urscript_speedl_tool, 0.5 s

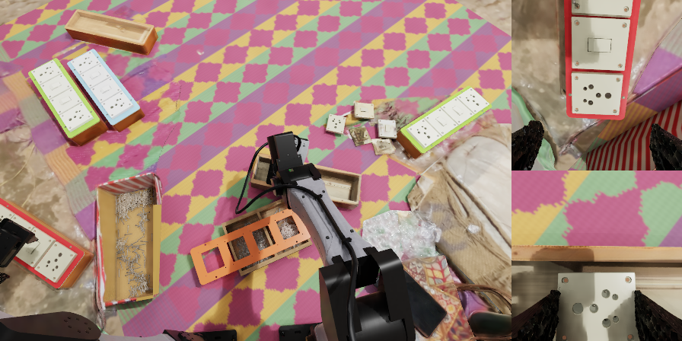R 91 713 272, 11 89 43, 97 -1 -23, 58. L -495 602 43, -11 99 7, 46 -1 89, 84. Camera 764, 0 93 36, 100 0 0

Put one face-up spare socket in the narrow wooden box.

speedl(in_tool([-0.010, 0.001, 0.019, 0.00, 0.00, 0.00]), a=5) # right
rq_move(127) # right
speedl(in_tool([0.000, 0.000, 0.000, 0.00, 0.00, 0.00]), a=5) # left
rq_move(27) # left
